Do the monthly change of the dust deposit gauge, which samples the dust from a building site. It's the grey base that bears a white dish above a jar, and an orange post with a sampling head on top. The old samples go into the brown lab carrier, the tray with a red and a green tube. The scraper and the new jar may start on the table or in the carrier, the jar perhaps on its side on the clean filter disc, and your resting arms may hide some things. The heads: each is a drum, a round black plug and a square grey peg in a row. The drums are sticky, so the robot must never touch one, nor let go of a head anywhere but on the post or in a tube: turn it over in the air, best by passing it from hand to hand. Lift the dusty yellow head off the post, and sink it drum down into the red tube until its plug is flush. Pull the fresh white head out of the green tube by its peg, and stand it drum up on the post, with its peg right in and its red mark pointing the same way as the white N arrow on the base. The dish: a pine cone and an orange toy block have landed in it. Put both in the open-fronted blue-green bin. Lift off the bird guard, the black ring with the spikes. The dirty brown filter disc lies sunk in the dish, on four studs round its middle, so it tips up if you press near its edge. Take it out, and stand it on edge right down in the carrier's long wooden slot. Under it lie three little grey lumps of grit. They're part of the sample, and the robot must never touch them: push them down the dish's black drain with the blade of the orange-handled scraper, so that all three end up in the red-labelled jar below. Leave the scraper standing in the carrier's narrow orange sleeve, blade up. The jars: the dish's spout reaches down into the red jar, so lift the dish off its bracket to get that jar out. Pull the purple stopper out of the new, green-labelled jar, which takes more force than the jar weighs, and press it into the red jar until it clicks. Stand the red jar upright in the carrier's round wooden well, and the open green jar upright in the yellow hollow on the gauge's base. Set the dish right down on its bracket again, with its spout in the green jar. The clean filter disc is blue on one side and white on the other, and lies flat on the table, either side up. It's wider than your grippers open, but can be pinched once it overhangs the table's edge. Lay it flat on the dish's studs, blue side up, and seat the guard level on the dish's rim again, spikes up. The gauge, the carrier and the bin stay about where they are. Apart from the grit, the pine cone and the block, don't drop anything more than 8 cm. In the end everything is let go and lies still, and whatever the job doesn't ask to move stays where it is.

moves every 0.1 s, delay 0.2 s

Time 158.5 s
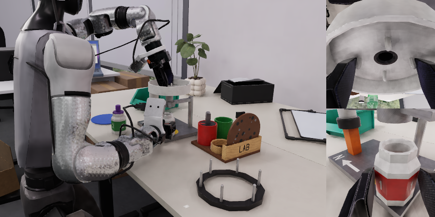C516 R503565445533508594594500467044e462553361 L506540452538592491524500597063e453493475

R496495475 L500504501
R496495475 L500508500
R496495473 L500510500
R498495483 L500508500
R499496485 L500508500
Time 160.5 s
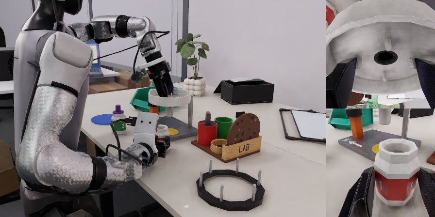C516 R499568426533506594594501466044e453548351 L506548452538592490524500597063e453497476

hold
hold
hold
R501500500500500500521 L499501500499500500514
R501500500501500500521 L500501500500500500513
R501500500501500500519 L499501499500500500510
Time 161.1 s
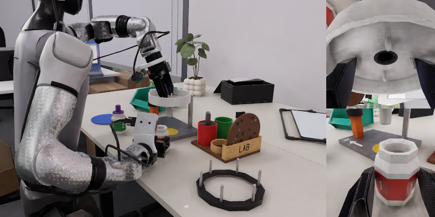C516 R499568426533506594594501466045e453548351 L506548452539592490524500597065e453497476

L498501499
L498501498
hold
hold
R495496486 L494488501
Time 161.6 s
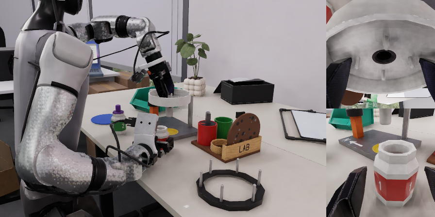C516 R499568426533505594594500467064e453547350 L506548453540591491524499597074e452496477

R490491473 L489474503499499501500
R492490477 L491476502
R497486486501499499500 L497482503495496500500
R498487490500498500500 L502487505492492499500
R499481495495493500500 L508482511488486498500
R501477502491489501500 L511481512485483498500
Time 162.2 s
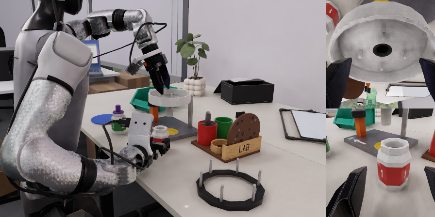C516 R496565418532506595595499468064e453542344 L503542455538592490520503598074e450493477

R501471508488485501467 L511481514484482499488
R501469511488484502467 L509483514483482500488
R497467513488484502478 L506484513483483501492
R494468515488484501495 L504485512482483501500
R488469517488484500500 L500486511482484502500
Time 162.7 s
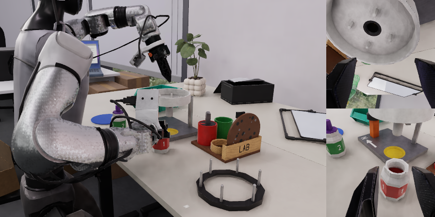C516 R496553421510523597599495491032e465532338 L507536461542589480495524597063e448493478

R484470519487484499500 L498487510482484503500
R480474521487484499500 L496489508482485504500
R477478522486484499500 L495490507481485504500
R483490513489490502500 L496492504487490503500
R482498512488491502500 L495493503487490504500
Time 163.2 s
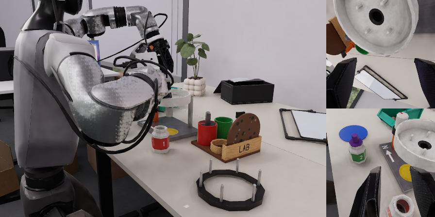C516 R488538432486538592597489520031e485522343 L505532465542585468472546584063e446493480

R481498517488490500500 L493494503486489505500
R484497516490491498500 L495494503488491503500
R483507515486492500500 L493495503487490504500
R484509520486491499500 L491495503486489506500
R488505517490492498500 L493496503488491504500
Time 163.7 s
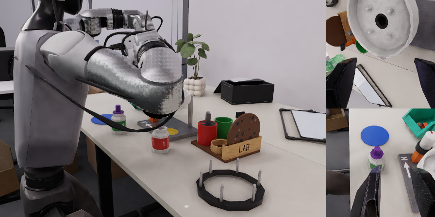C516 R477534440469551580591490541031e501517361 L501531467541581458456558569063e442493481

R492513516488493498500 L492497500487491505500
R491515520488492496500 L489498501486490506500
R489520527488487495500 L484501502483487509500
R496530526487488495500 L483502500482486510500
R502535525488488495500 L483504499482487510500e481507507
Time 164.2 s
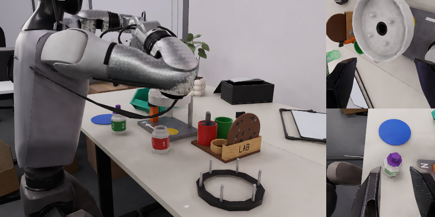C516 R467539448457563564581495559031e506516379 L496531468540577450442564551063e438494483

R505536524489488495500 L484504499483488510500e482508506
R507527520493492496500 L490501498487491507500
R509514513498497496500 L490498497488491506500
R508501508 L486502498486489508500
R507495506502501498500 L481508499484486511500
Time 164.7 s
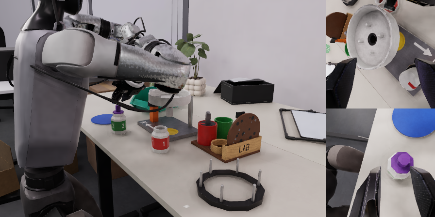C516 R466554454449574545569504572031e505517392 L489534467539571441427562527063e430496485

R506494506 L481510498483486512500
R506494506502502499500 L480512498483486512500
R505493507503502499500 L480513497483486512500
R504494506503501499500 L480515497484485512500
R503496504 L481516497485485512500
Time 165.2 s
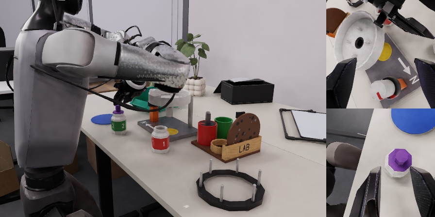C516 R467553455450574545569503572031e504517393 L479539467540563433413550495063e421497486

R502497502 L481518497485484512500
L481520497485484512500
L481522497485483512500
L482523497486483512500
L483525498486482511500
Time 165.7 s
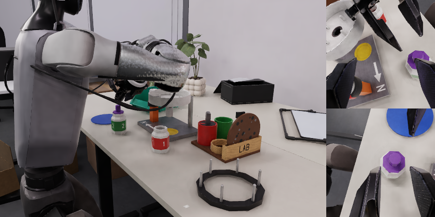C516 R468552456451573547570501572031e505516393 L471547466545557431411532469063e415499485

L483527498487482511500
L485528499488482509500
L488524499490484507500
L490521499491486506500
L494512500495491504500
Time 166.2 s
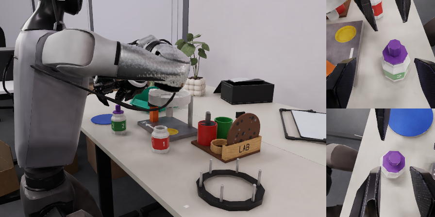C516 R468552456451573547570501572031e505516393 L463558465553552433418511444063e412502485

L495511500496493503500
L495511501496493503500
L493512500495493504500
L495510501496493503500
L495510501497494503500
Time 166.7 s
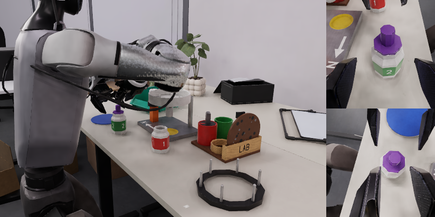C516 R468552456451573547570501572031e505516393 L461563464558550435424504435063e413504485

L494510501497494503500e496506500
L494510501497494503500e495506499
L498506502498495502500
L502501503500497500500
L500502502
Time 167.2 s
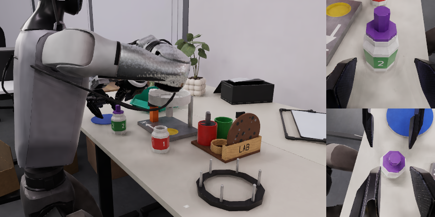C516 R468552456451573547570501572031e505516393 L459566463560549437428498430063e412506486

L498502501
L497503501
L497502501
L497502502
L498501501
